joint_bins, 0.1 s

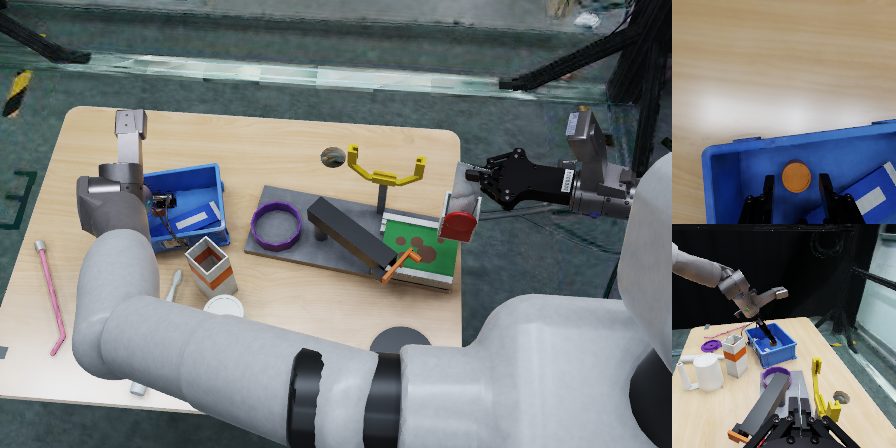R joints 21 30 -42 -95 27 9 37, 417 80 291, 24 95 -20, 97 -24 0, 1. L joints -35 55 54 -41 -66 31 -13, 474 603 39, 47 7 -88, 16 -99 0, 41. Camera -147 225 1115, 49 4 -87, 8 -100 0

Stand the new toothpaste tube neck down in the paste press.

128 128 128 130 127 127 128 0 128 128 128 128 128 128 128 152
